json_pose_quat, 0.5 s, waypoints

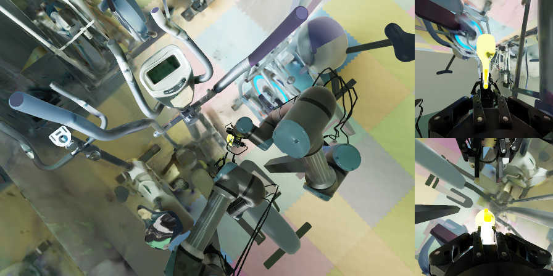R 390 -186 839, 0 0 -100, 88 48 0, 31. L 331 -75 874, 48 -88 0, 88 48 0, 37. Camera 342 92 2190, 11 -10 -99, -68 -74 0
{"right": {"position": [0.390, -0.186, 0.839], "rotation": [0.000, -0.510, -0.860, 0.000], "gripper": 0.031}, "left": {"position": [0.331, -0.075, 0.874], "rotation": [0.607, 0.361, 0.608, -0.362], "gripper": 0.037}}

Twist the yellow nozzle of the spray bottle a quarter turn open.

{"right": {"position": [0.389, -0.186, 0.839], "gripper": 0.000}, "left": {"position": [0.345, -0.103, 0.875], "rotation": [0.606, 0.362, 0.608, -0.362], "gripper": 0.036}}
